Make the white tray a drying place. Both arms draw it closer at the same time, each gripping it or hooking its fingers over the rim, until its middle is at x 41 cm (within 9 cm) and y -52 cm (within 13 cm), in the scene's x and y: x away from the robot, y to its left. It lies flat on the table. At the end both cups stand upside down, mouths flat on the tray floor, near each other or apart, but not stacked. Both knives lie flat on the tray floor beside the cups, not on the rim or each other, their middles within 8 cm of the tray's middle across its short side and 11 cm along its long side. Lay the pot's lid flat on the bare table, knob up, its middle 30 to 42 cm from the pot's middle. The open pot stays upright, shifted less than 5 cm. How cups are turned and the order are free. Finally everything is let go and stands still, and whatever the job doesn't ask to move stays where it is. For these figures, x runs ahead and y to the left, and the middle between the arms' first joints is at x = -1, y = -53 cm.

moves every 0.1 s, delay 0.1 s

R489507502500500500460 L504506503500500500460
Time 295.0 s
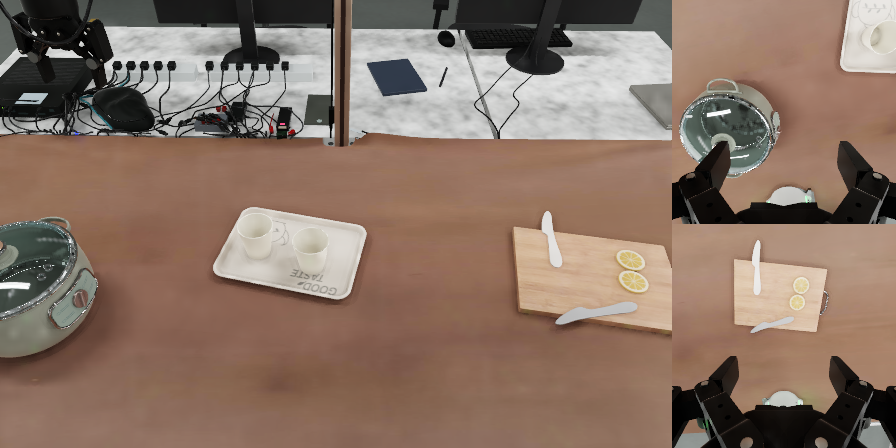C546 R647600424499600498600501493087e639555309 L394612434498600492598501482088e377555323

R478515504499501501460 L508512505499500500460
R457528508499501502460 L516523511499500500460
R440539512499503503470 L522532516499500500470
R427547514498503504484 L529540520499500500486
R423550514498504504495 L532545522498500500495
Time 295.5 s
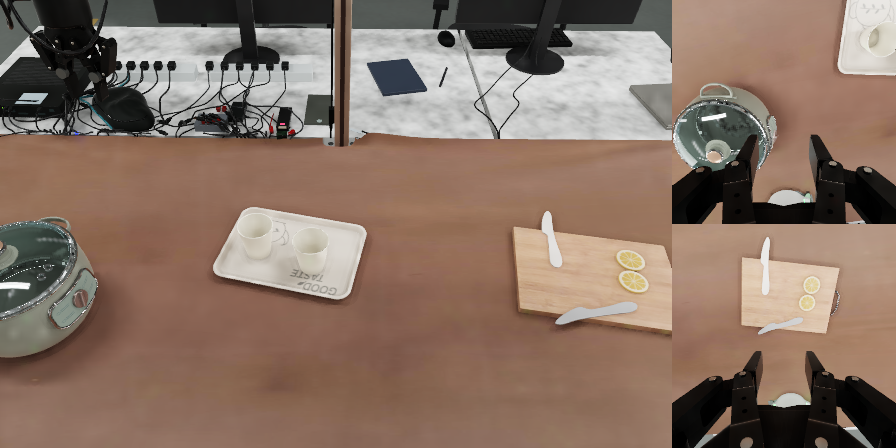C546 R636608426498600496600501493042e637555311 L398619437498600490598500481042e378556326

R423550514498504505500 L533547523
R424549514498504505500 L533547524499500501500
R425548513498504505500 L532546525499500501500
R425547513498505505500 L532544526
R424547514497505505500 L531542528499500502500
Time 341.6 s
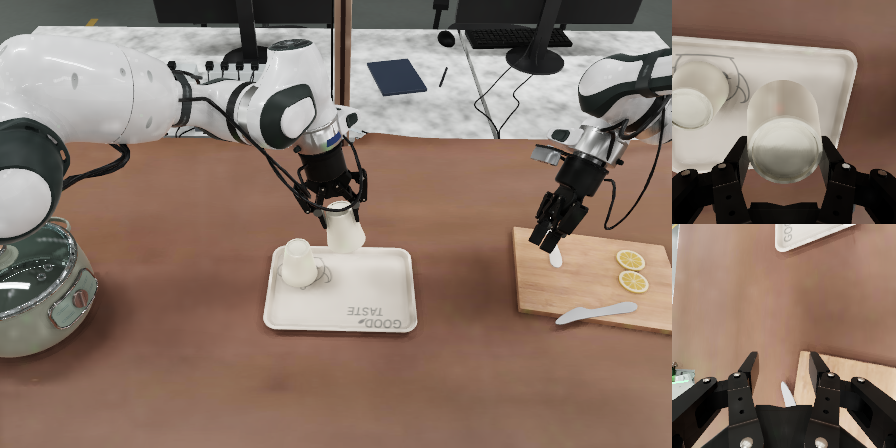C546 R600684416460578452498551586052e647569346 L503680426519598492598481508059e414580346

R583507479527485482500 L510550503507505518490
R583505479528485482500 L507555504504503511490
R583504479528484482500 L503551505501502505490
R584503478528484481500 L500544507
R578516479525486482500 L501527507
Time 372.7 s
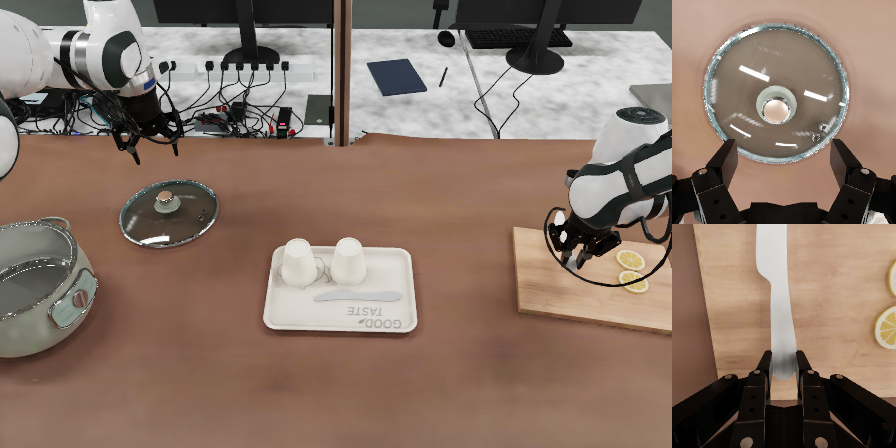C546 R621703423501600500598499482025e635561333 L400680474501600501592499538078e389579359

R498495494 L497497498
R501495495 L498497499
R502496497 L499498499
R502497498
R501498498
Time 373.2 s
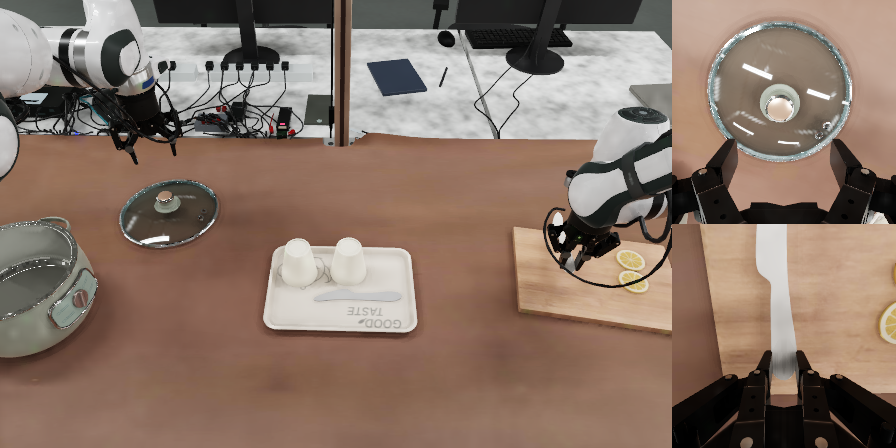C546 R620702422500600500598500482025e635560332 L399680474501600500592500538078e389579359

R501498498
R501498498
R501498499
R501497499
R502497499
R502498499
R502498499
R501498499
R501498499
R495486498500498500490
R489474498500496500490
R476470495500487500490
R465471494500479500490
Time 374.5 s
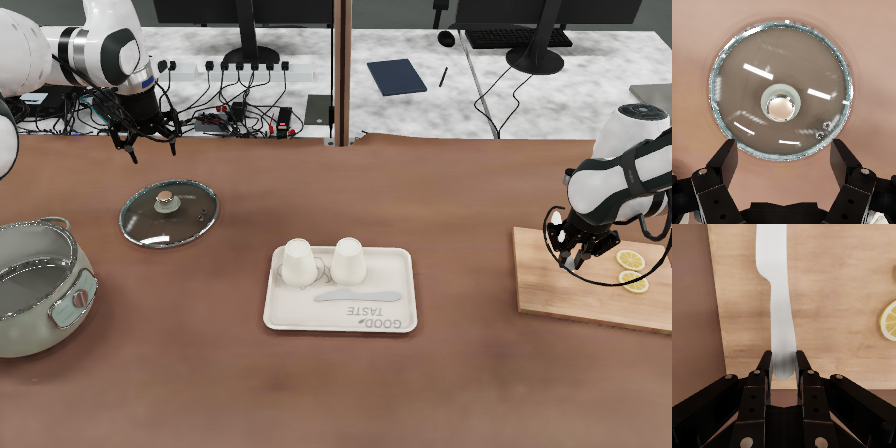C546 R618700421500600499599500486025e634560330 L399679474500600500593500538078e388579359

R457479493501472500490
R454487493500469500490
R454492492500468500490
R455495493500467500490
R455494494500467500490
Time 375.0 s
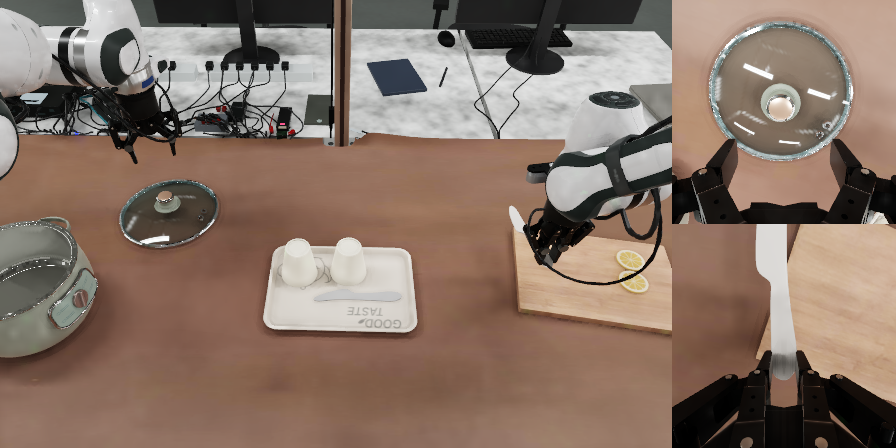C546 R602693417500600500597500522025e631558324 L399679474500600500593500538078e388579359

R455493495500467500490
R454493496500467500490
R454493496500467500490
R450495496500467500490
R446497496500467500490
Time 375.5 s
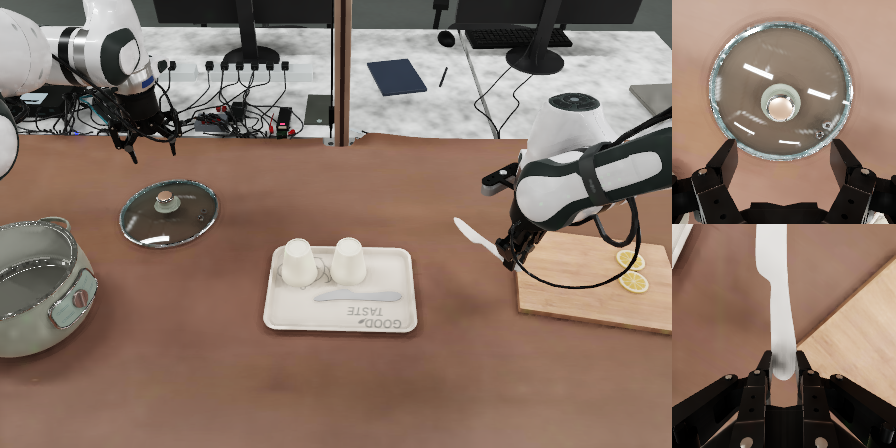C546 R585691412500600500579500562025e628558323 L399679474500600500593500538078e388579359

R436501495500466500490
R428505494499466500490
R420510494499467499490
R414515495499468499490
R411518496500470499490
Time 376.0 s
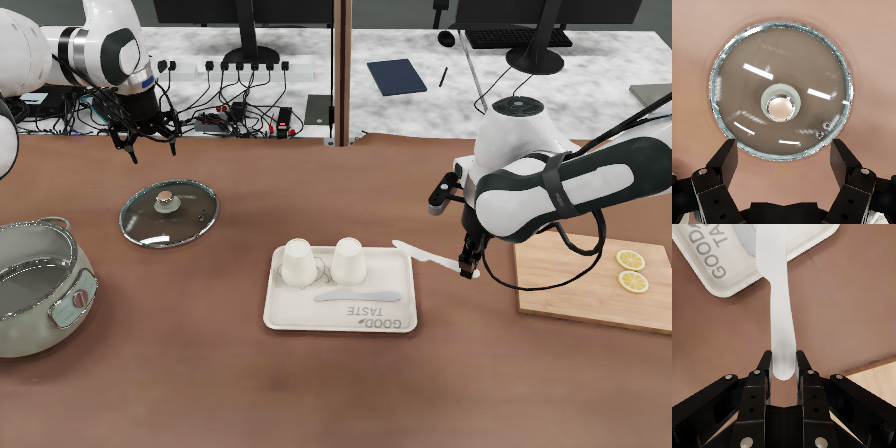C546 R561689405500600500546500589025e623559326 L399679474500600500593500538078e388579359

R409520497499471499490
R413532499499475499490
R417542501499478500490
R437553506500485500490
R455561510500491499490
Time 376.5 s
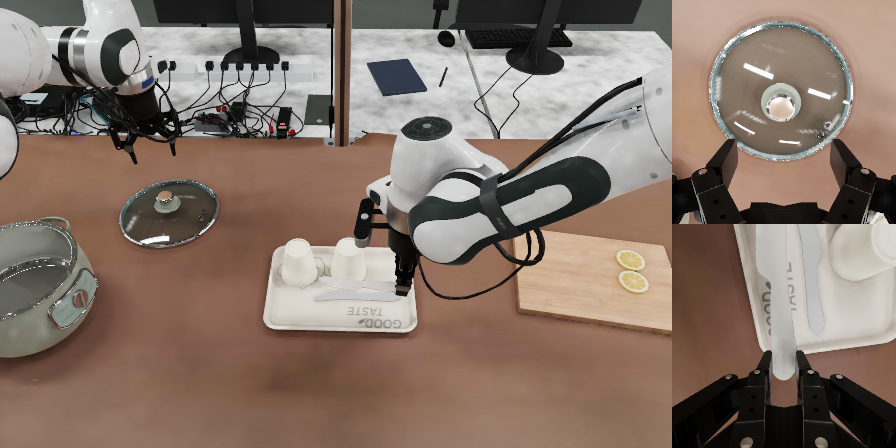C546 R530695398500600500513500599025e614567338 L399680474500600499593500538078e388579359

R471558514500496499490
R479553516
R484536516
R488523515503501501490
R491512513504501500490
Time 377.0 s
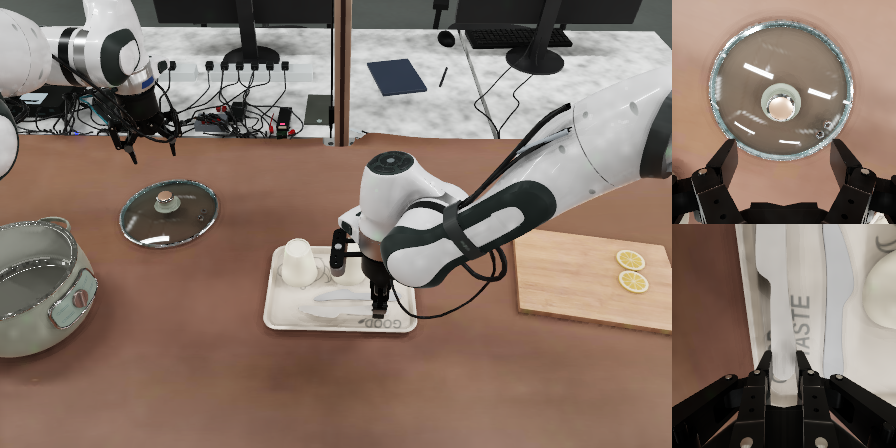C546 R522711398501600496507504600025e606578349 L399680474500600499593500538078e388579359

R493508512504501500490
R494507511504501500490
R495508511504502500490
R495509510504502500490
R495509510504501500490
